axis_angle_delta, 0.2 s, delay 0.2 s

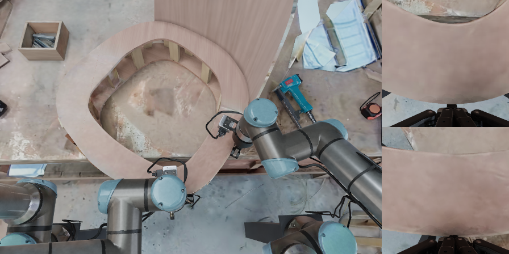R 316 -209 136, -1 0 -100, 87 -50 0, 0. L 133 19 137, -1 0 -100, 4 -100 0, 0. Camera 80 -16 999, 34 -3 -94, -3 -100 2

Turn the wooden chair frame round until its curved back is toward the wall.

right position: 1.4 0.4 0.3; rotation: 0.83 -0.52 0.18 0.3
left position: 1.4 0.3 0.3; rotation: -0.39 -0.82 0.41 0.4; gripper: 0.0
